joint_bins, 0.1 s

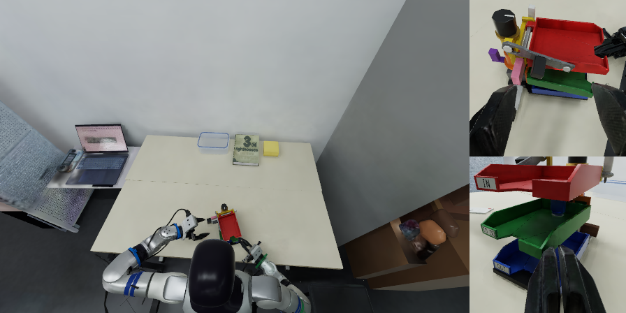R joints 5 -44 44 3 23 -46 8, 209 -64 55, 68 73 3, 73 -68 3, 0. L joints -15 100 -25 -35 -74 6 -26, 233 92 158, 36 -79 -49, -91 -41 0, 59. Camera -48 -63 1021, 62 3 -79, 2 -100 -2

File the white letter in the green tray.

127 133 131 124 120 135 125 0 128 128 128 128 128 128 128 189
